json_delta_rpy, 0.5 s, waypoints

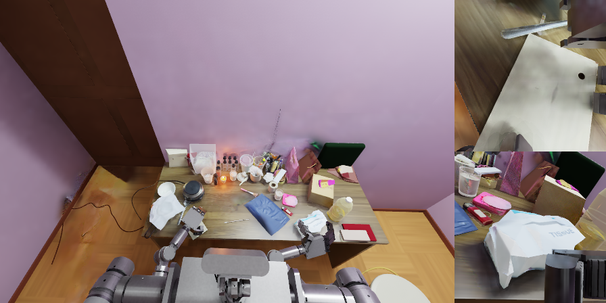R 360 -427 144, 92 1 -38, 11 95 29, 124, tips -60 -28 152, -103 -169 146, -78 -190 142, -6 -90 64. L 397 233 28, -11 18 -98, 99 5 -10, 81, tips -59 70 138, -77 161 130, -56 189 129, -11 105 33. Camera -74 9 1208, 68 3 -74, 5 -100 -1

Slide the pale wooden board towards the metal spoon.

{"right": {"position": {"x": 0.0, "y": 0.0, "z": -0.1}, "rotation": {"roll": 0.0, "pitch": 0.0, "yaw": -0.1}, "thumb": {"thumb_x": 0.0, "thumb_y": -0.1, "thumb_z": 0.0}, "index": {"index_x": -0.2, "index_y": -0.3, "index_z": -0.1}, "middle": {"middle_x": -0.1, "middle_y": -0.2, "middle_z": -0.1}, "ring": {"ring_x": 0.0, "ring_y": -0.1, "ring_z": 0.2}}, "left": {"position": {"x": -6.7, "y": 3.0, "z": -3.8}, "rotation": {"roll": -0.1, "pitch": 0.5, "yaw": 0.5}, "grip": 0.62, "thumb": {"thumb_x": 0.6, "thumb_y": -0.1, "thumb_z": -0.1}, "index": {"index_x": 0.3, "index_y": -0.5, "index_z": 0.0}, "middle": {"middle_x": 0.1, "middle_y": -0.1, "middle_z": 0.0}, "ring": {"ring_x": -0.1, "ring_y": 0.0, "ring_z": -0.4}}}
